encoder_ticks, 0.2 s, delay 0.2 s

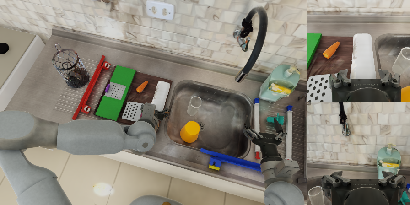R joints -66 45 18 132 56 -34 31, 540 -215 304, 96 15 -24, 16 -99 -1, 102. L joints 149 34 -88 -121 -123 -2 -57, 538 185 165, 71 -2 -71, 0 -100 2, 81. Camera 173 102 1025, 40 11 -91, 27 -96 0
1295,2557,2256,3547,2682,1660,2406,102,3739,2430,1049,671,647,2024,1394,81

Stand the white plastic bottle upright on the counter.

1295,2557,2256,3547,2682,1660,2406,102,3739,2430,1049,671,647,2024,1395,63
